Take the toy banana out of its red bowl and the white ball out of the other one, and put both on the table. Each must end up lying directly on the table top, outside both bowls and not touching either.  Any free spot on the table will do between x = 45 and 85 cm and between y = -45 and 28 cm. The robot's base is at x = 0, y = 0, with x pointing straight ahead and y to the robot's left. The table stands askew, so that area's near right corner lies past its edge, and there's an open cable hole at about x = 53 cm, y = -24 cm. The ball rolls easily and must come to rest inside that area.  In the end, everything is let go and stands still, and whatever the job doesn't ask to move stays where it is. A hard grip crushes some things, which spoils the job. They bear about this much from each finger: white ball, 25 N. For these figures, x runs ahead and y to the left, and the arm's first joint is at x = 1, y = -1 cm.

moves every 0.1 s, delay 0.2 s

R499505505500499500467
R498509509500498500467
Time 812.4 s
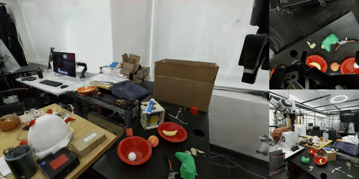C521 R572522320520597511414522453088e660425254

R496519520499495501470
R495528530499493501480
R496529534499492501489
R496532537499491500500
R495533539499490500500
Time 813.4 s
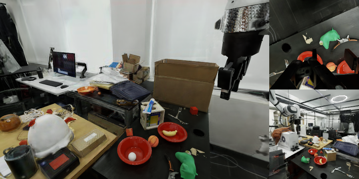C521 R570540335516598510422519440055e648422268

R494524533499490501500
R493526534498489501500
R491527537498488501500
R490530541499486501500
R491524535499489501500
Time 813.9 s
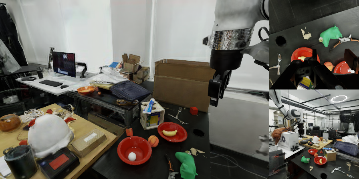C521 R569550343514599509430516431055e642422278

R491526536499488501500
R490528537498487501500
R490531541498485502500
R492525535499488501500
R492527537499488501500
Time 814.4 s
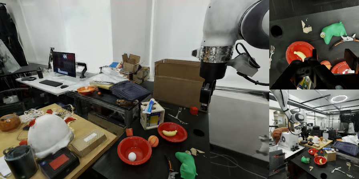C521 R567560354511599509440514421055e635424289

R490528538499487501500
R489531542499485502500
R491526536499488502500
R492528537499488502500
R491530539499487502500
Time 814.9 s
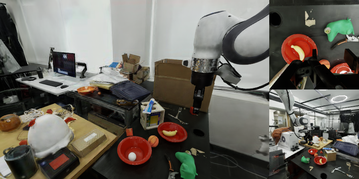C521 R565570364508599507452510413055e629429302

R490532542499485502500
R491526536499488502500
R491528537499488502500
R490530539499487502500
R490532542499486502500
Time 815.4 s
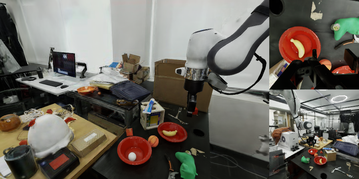C521 R563582375506600505466506406055e624437315

R491526536500489502500
R491529537500489502500
R490531538499488502500
R489534541499487502500
R491528535500490502500
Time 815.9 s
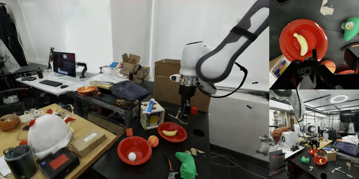C521 R562592385504600503479503402055e621446326

R491531533499490502500
R490534533499489502500
R489538535499488502500
R491531529500491502500
R492534526499492502500
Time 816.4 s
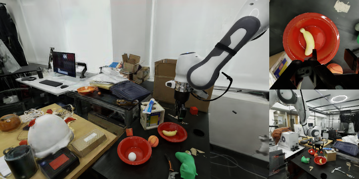C521 R560602394503600501490501400055e619456334

R492534524499492502500
R492533523500492502500
R493531521500493502500
R494522518500494502500
R494518515501496502500
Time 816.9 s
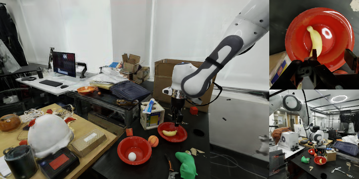C521 R559615400502600499499499400055e617468341

R495514513501497502500
R495512511
R496511511
R496511510
R496510510
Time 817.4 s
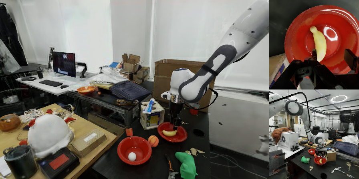C521 R559622401501600498502498400055e617475344

R496510510
R497510511
R497507511
R497504511
R498501510
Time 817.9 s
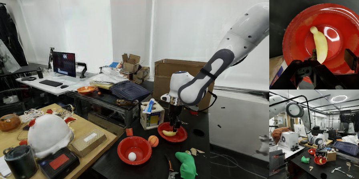C521 R558626401501600498502498400055e616478345

R498500510
R499499508
R499500505
R499500502
hold
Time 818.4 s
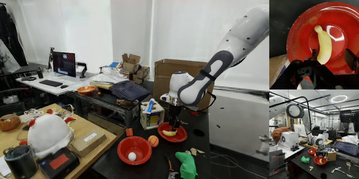C521 R558626404500600500504500400055e616479346

R499500498
hold
hold
hold
hold
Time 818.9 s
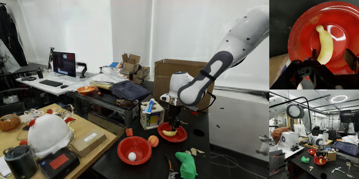C521 R558626404500600500504500400055e616480346

hold
R498506499
R496512498500499500500
R495519498
R494522500500498500500
R494522501
R494517502
R495514503
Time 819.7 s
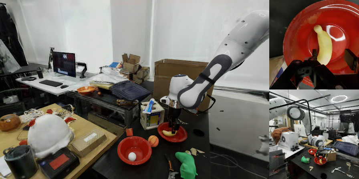C521 R557632403499600499505499400055e616483347

R495512503
R496511503
R496511503
R496511503
R497510503
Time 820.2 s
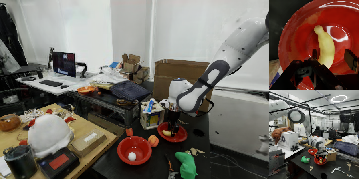C521 R557636403499600498505499400055e616487348

R497508503
R497505503
R497503503
R498501503
R498501503
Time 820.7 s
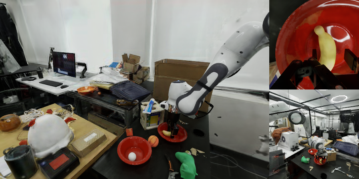C521 R556638403499600498505498400055e615490348

R499501502
R500501502501499498460
R501501501501499499460
R501500500500500499460
R502500500500500499460
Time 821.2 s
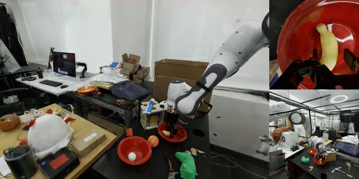C521 R555639404500600500507500400043e614490347

R501500500500501500466
R501500500500501500474
R501500499499501500474
R501500499499501500474
hold
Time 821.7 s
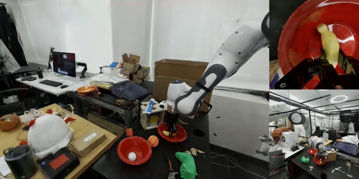C521 R556639404500600500507500400027e614490347

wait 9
R499500498
R499500498
R499500498
R498500499
hold
hold
hold
hold
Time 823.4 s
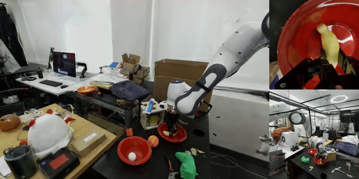C521 R556639403500600499506499400027e614490347

hold
R500497500
R500495501
R500489501
R500484501
R501474501
R502466500
R506451499
R510439497
R528434503
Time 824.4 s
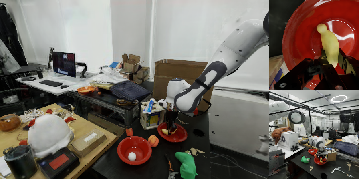C521 R554633405499600500505500400027e616486347

R545434509
R556451512
R559469512
R556483510
R540491503
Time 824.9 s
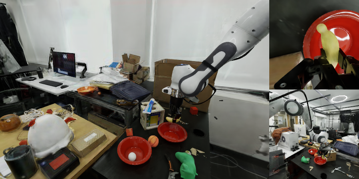C521 R565615413500600500504500400026e623474347

R536493504
R535492507500499500490
R540491511
R534490509
R537490511
